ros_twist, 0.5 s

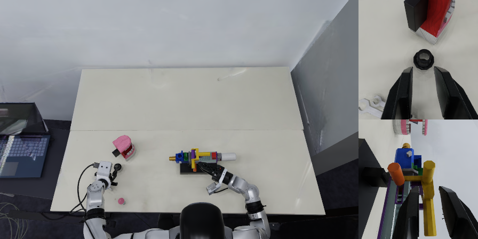R 286 -27 140, 50 86 -8, 0 9 100, 22. L 287 353 77, 70 -16 -70, -22 -98 0, 24. Camera -9 57 1138, 45 0 -89, -2 -100 -1

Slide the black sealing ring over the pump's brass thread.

right_twist: {linear: {x: 0.000, y: 0.000, z: 0.000}, angular: {x: 0.00, y: 0.00, z: 0.00}}
right_gripper: {position: 0.021}
left_twist: {linear: {x: 0.014, y: -0.004, z: -0.018}, angular: {x: -0.02, y: 0.02, z: 0.01}}
left_gripper: {position: 0.052}
